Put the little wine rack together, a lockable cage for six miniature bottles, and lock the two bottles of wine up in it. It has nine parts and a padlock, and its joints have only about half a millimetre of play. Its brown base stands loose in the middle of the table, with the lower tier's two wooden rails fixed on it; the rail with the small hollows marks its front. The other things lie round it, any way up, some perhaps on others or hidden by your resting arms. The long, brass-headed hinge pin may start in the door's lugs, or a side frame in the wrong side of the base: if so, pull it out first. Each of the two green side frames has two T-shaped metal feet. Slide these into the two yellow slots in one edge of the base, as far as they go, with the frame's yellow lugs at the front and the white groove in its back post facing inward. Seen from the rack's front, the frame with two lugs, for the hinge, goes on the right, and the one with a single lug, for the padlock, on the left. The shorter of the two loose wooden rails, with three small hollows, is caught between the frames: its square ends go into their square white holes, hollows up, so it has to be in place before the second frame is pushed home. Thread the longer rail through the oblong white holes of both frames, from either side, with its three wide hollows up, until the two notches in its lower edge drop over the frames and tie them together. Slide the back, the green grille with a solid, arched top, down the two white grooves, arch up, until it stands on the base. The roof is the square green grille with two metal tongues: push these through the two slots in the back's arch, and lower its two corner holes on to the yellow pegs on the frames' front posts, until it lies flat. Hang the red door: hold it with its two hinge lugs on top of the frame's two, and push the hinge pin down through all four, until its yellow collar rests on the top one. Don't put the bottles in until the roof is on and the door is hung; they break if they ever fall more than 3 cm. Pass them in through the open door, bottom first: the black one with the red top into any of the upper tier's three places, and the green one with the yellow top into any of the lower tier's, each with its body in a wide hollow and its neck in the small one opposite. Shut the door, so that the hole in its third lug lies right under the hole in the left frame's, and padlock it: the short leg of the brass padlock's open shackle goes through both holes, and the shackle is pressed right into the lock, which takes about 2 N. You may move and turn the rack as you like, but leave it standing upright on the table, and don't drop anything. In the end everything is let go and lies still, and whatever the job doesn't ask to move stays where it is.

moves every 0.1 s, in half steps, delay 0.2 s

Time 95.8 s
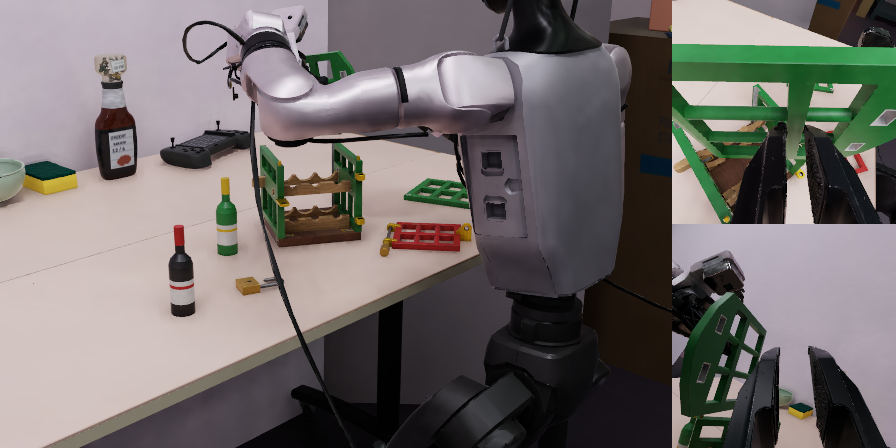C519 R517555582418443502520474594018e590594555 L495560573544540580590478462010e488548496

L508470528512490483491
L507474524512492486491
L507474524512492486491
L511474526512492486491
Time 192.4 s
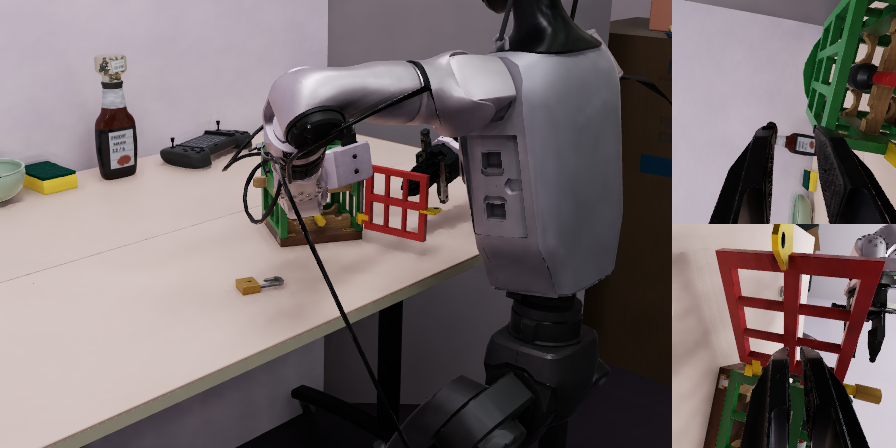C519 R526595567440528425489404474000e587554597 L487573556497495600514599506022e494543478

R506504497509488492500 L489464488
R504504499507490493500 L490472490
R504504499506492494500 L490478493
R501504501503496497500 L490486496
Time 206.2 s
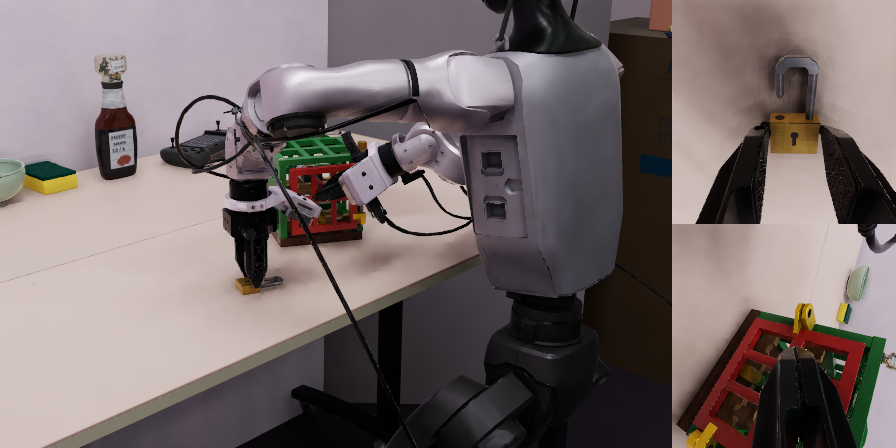C519 R493595558416549521452413510000e560580574 L473614524501600500540500409030e489544487

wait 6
R489486491510490493500 L503482500503498497490
R478472483520478486500 L506462503506496494490
R472468480526472483500 L513464513516492485490
R476480478524470479500 L519476529529488475490
R478484483526472478500 L521484533536484471490
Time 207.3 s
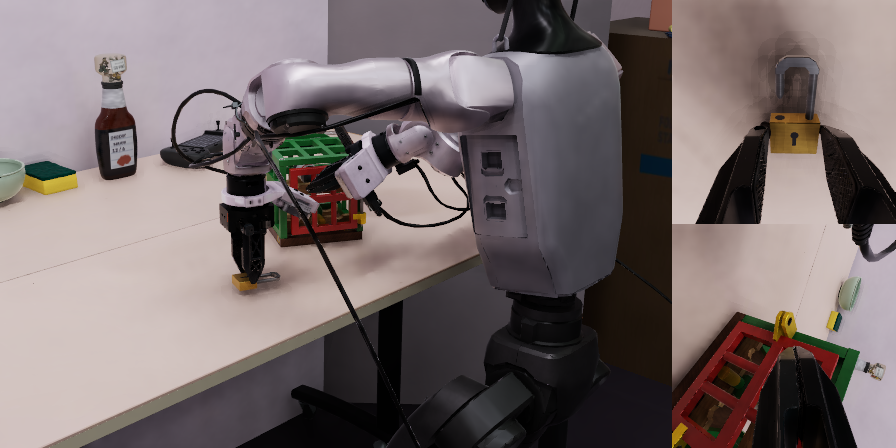C519 R489590556416551518448415495000e556576575 L473610523502600502544501410030e490543485

R480486486527472479500 L515484533537482472490
R483490491527472479500 L516482534537482472490
R486490494524470479500 L515482536537482472490
R487492498526472478500 L514480534537482472490
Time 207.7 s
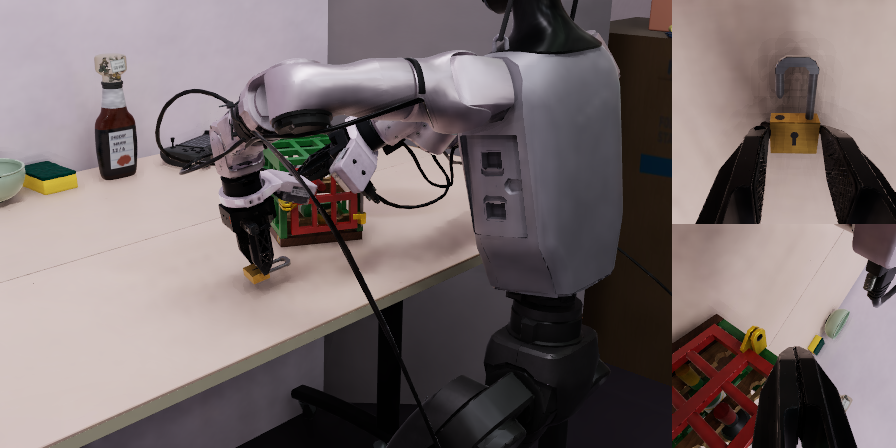C519 R485586552419557511442424471000e551568577 L476609527518596522553509416030e491543483

R490492498524472479500 L512478536539482474490
R493494501524472479500 L512476536539480474490
R496496507524472479500 L511476534540480472490
R498496507524472479500 L508476534540480472490
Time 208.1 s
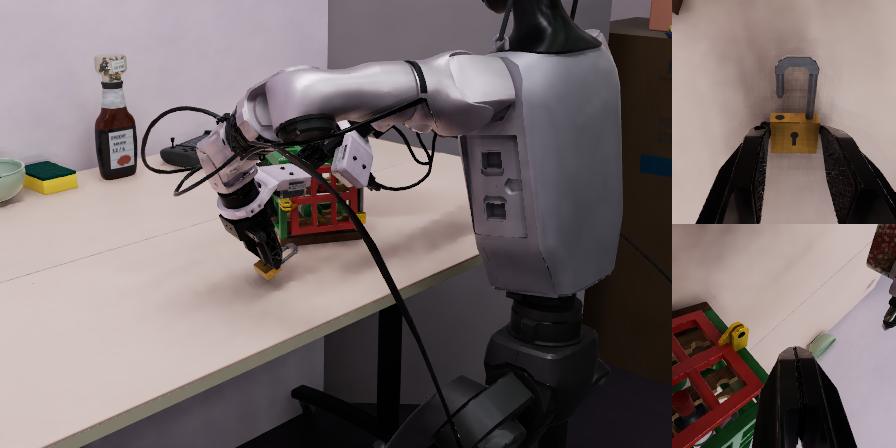C519 R483584551424565507442437448000e548560579 L480609531529586542564514425030e492545481

R501496510524472479500 L508474537541480474490
R505494511524472479500 L508472537540480475490
R508494514524474479500 L506472535540480475490
R510494513524474479500 L506472535540480475490
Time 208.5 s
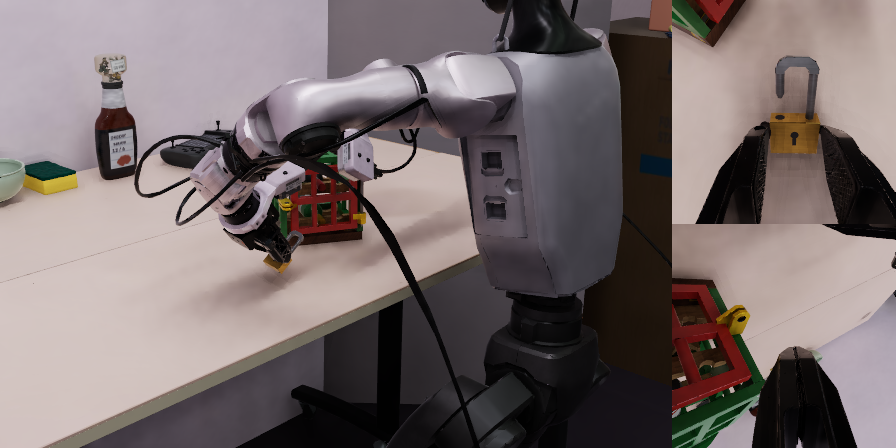C519 R483584552431572506447455428000e547553581 L483608534536570561575516436030e492549480

R511496514523474478500 L505472534540480475490
R512496516523472478500 L504472533540478475490
R512496516523472478500 L502472531540478475490
R514494514523474478500 L501472530540478475490
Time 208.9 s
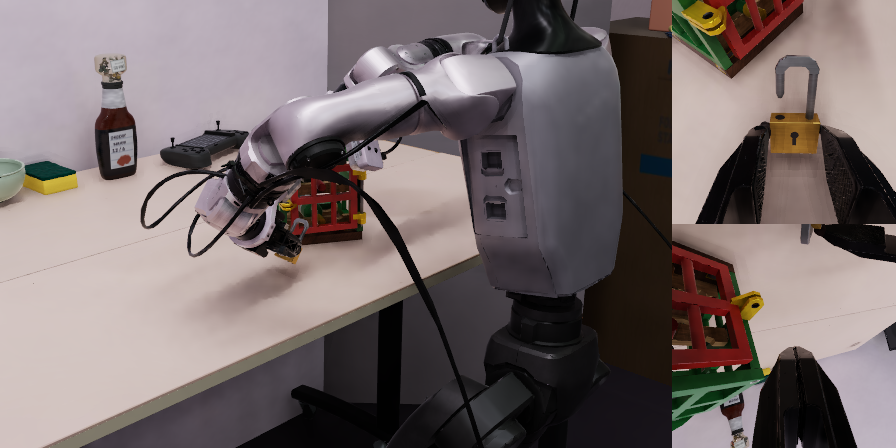C519 R485583553439579506458474413000e547546582 L486606539538550578585515449030e493554480

R514494514523474478500 L500472528539478477490
R515496516522474479500 L498472527539478477490
R515496513522474479500 L500472525539480477490e520548498
R511496509513484485500 L498474524539478477490e523550498
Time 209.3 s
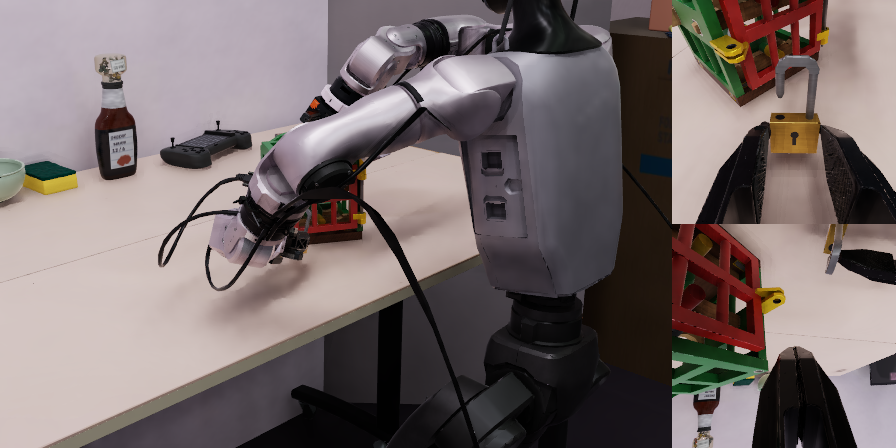C519 R487582555447584510473494404000e546541581 L488604544534527590592509462030e495562480

R504496507504494493500 L495472524537478478490
R501496504 L490474524527484488490
R499492504 L488482520516492493490
R499492504 L488490517507496499490
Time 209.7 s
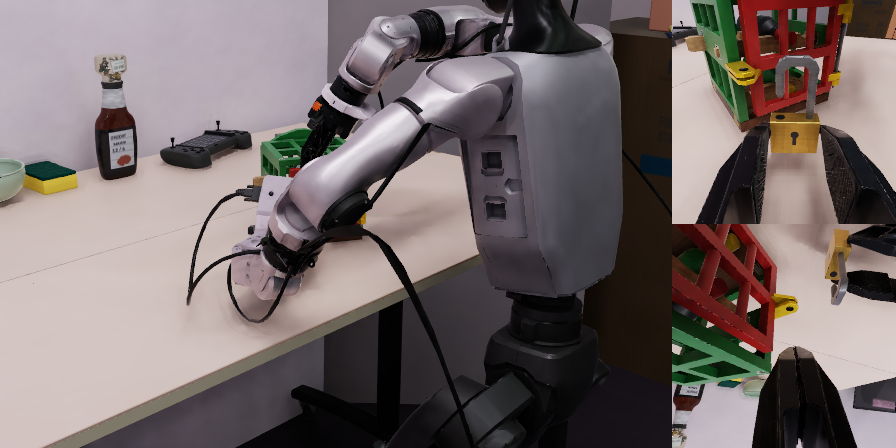C519 R489583556452587511481502402000e546538579 L489602548526505596597501474030e498569480

R497492506 L488492517507496499490
R499494504 L490494518504496499490
R500496503 L488494517504496499490
R500496500 L493494510
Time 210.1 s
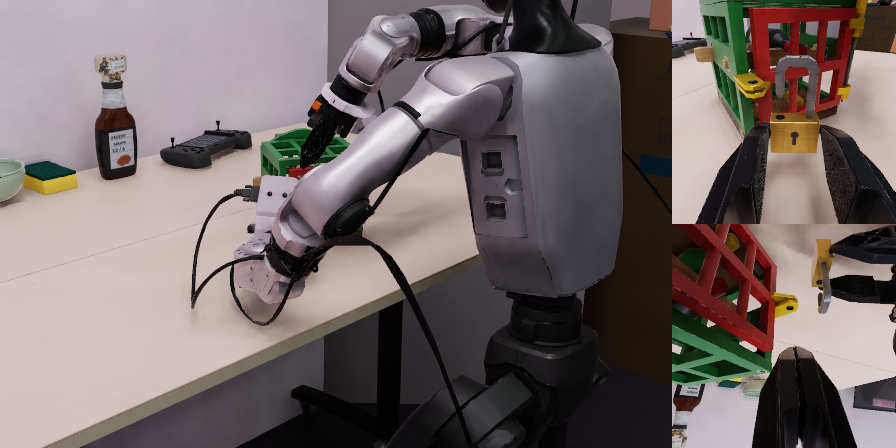C519 R489582556452587511480501402000e546538580 L488602551525502597597501475030e498571482

L494494506
L494492503
L494492503
L494492503
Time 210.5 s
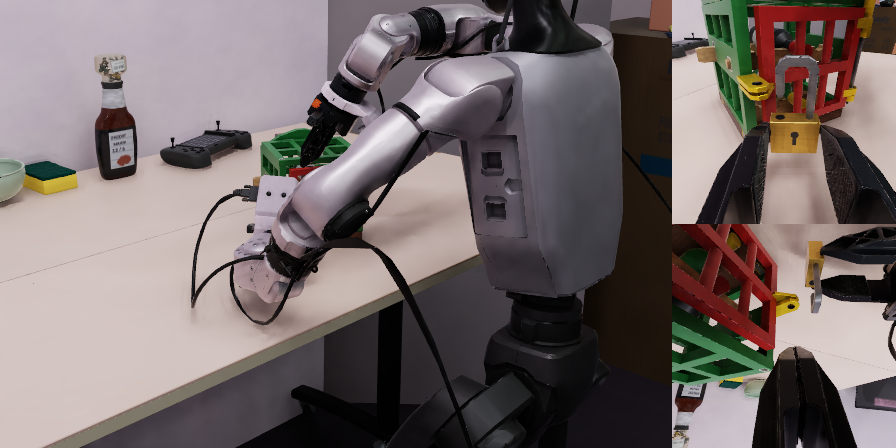C519 R489582556452587511480501402000e546538580 L488602552524502597597501476030e498572483

L496490501
L497492503
L499494501
L499496501
hold
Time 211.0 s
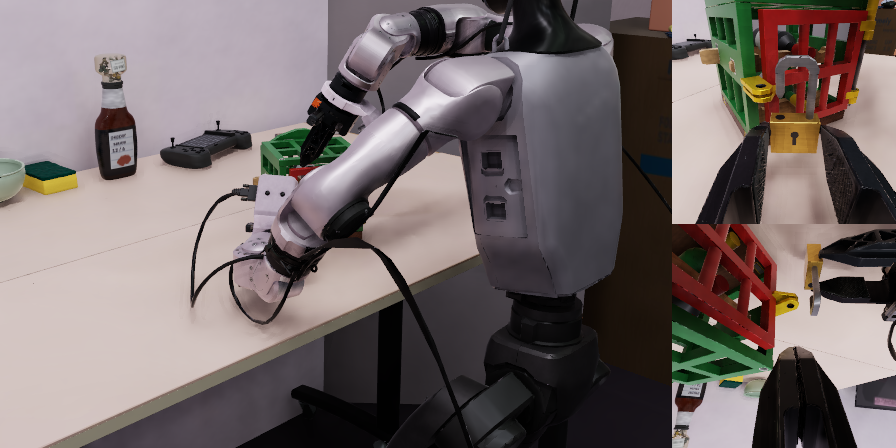C519 R489582556452587511480501402000e546538580 L487601552523501597597501477030e498572483

hold
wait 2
L499500504501500499490
L497502508
L497502506
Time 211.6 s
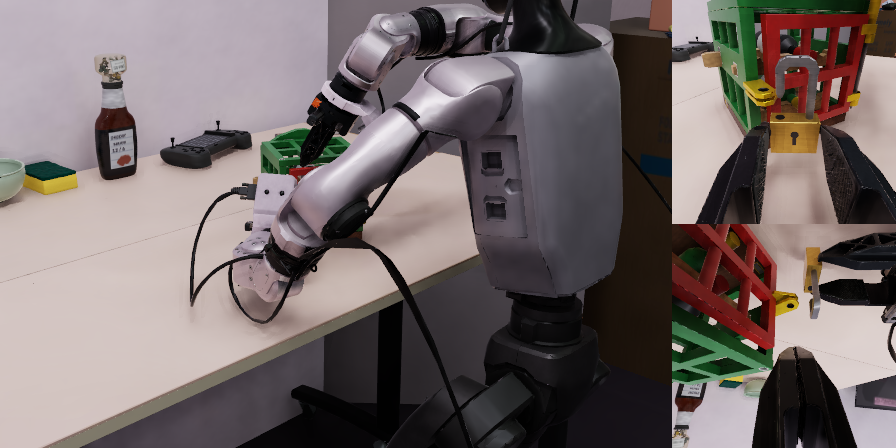C519 R489582556452587511480501402000e546538580 L487601552523500597597501477030e498572484

L499504501
L497504503
L497502506
L497502506
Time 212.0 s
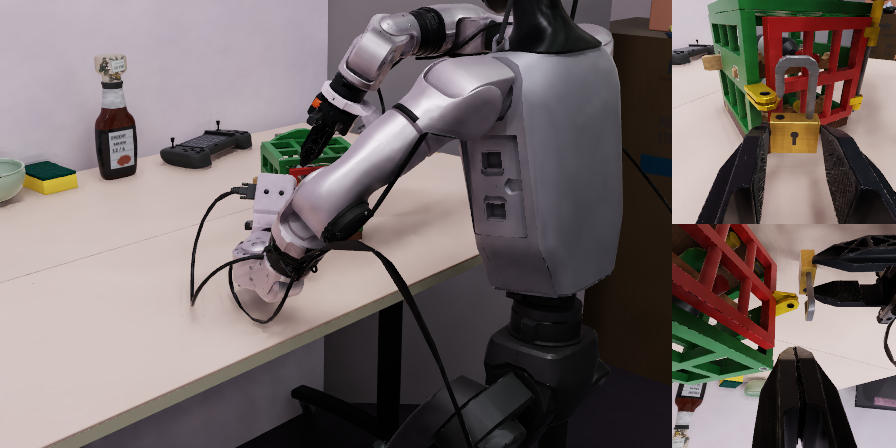C519 R489582556452587511480501402000e546538580 L487601553523499597597501477030e498572485

L497502506
L498504507
L497504508
L497504508
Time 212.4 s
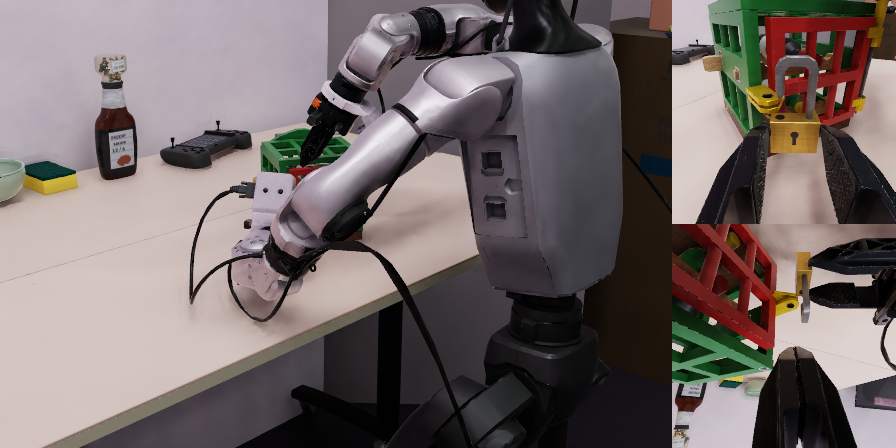C519 R489582556452587511480501402000e546538580 L487601555523499597597501477030e498573485

L497504508
L497504508
L496504510
L497504506
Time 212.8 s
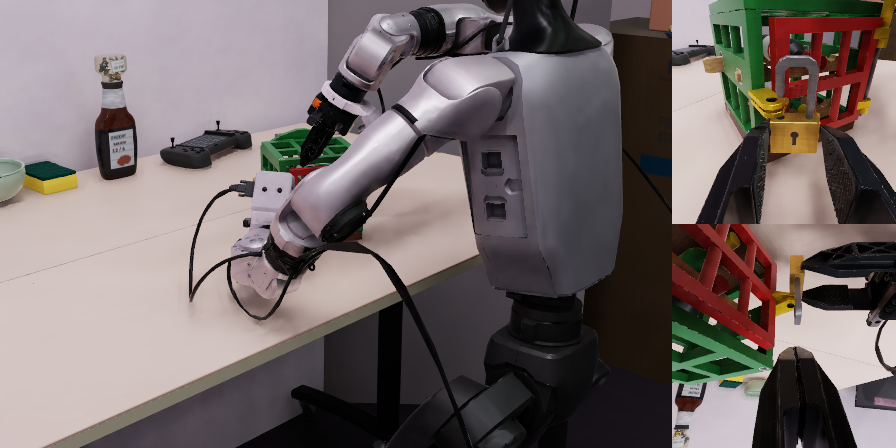C519 R489582556452587511480501402000e546538580 L486601556523499597597501477030e498573486

L497504503
hold
hold
hold
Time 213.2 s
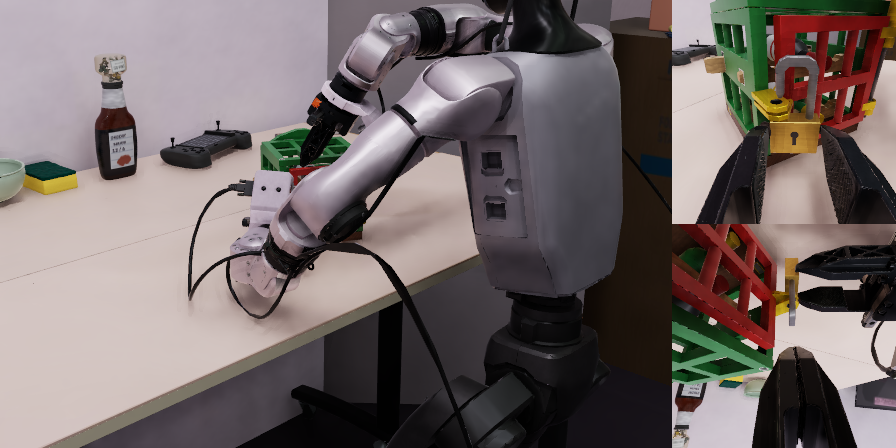C519 R489582556452587511480501402000e546538580 L486601557523499597597501477030e498573487

hold
hold
hold
hold
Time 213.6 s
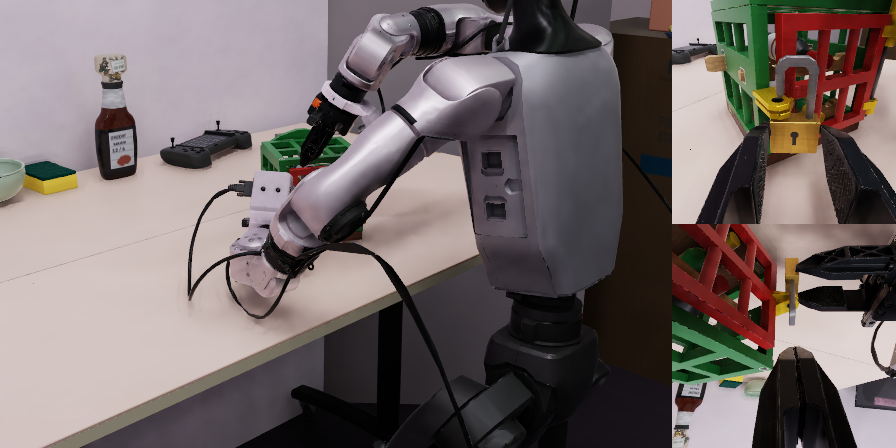C519 R489582556452587511480501402000e546538580 L486601557523500597597501477030e498573488

hold
L500502500
L500506500
L500508500
L499508501
L499508501
L499508501
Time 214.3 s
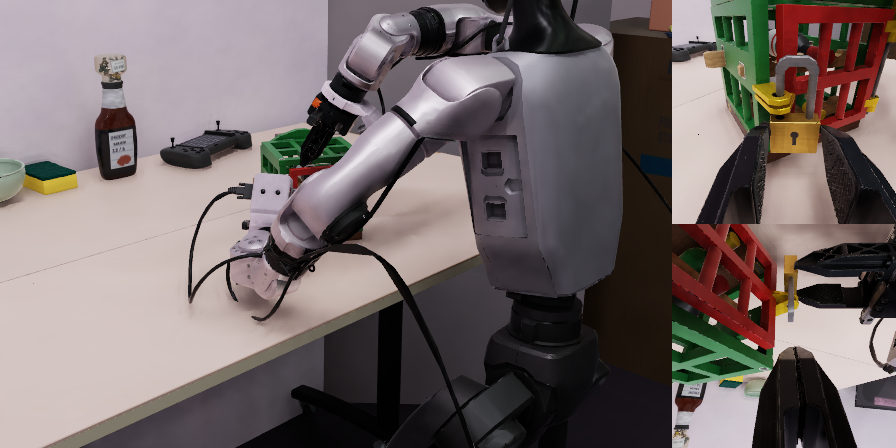C519 R489582556452587511480501402000e546538580 L486602557523500597597500477030e498574488

L499512501
L500512500
L500508500
hold
